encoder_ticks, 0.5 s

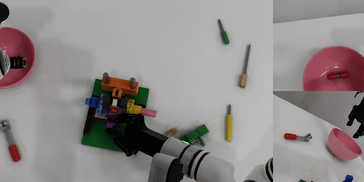R joints 58 103 -28 81 -61 -60 -70, 324 39 104, 52 75 -41, 78 -23 58, 22. L joints -106 -90 57 -74 -18 -8 9, 473 260 131, 37 13 -92, 0 -99 -14, 57. Camera 102 9 1035, 30 -3 -95, -9 -100 0
2705,3217,1728,2974,1352,1361,1250,22,846,1027,2700,1210,1844,1958,2153,57

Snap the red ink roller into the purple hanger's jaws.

2705,3217,1728,2974,1352,1361,1250,23,914,1058,2652,1229,1844,1970,2157,57
